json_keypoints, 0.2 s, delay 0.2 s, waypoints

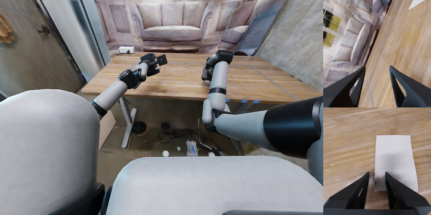R 671 -271 21, 61 -17 -77, -28 -96 0, 37. L 661 63 127, 85 -50 -17, -38 -34 -86, 54. Base. Camera 62 55 368, 70 -3 -71, -2 -100 2
{"right": {"points": [597.4, -250.1, 113.5, 678.9, -243.8, 21.3, 663.3, -298.1, 21.1]}, "left": {"points": [559.2, 122.7, 147.8, 647.0, 50.1, 95.1, 675.0, 75.3, 158.5]}, "base": [0.0, 0.0, 0.000]}

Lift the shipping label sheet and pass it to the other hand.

{"right": {"points": [599.9, -253.9, 110.3, 682.8, -247.9, 19.3, 667.2, -302.2, 19.0]}, "left": {"points": [558.1, 122.0, 147.5, 646.4, 49.4, 95.7, 673.9, 75.0, 159.0]}, "base": [-0.5, -0.4, 0.000]}
